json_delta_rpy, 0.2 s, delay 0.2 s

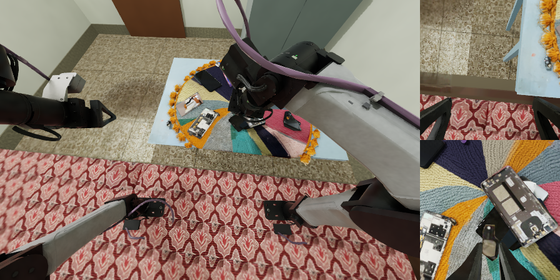R 345 -94 109, 46 -5 -89, -23 -97 -7, 17. L 272 356 163, 44 -1 -90, 3 -100 2, 86. Camera 88 7 459, 36 3 -93, 2 -100 -2

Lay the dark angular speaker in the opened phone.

{"right": {"position": {"x": -5.7, "y": 22.9, "z": -0.3}, "rotation": {"roll": 0.6, "pitch": -0.6, "yaw": 3.1}, "grip": 0.15}}
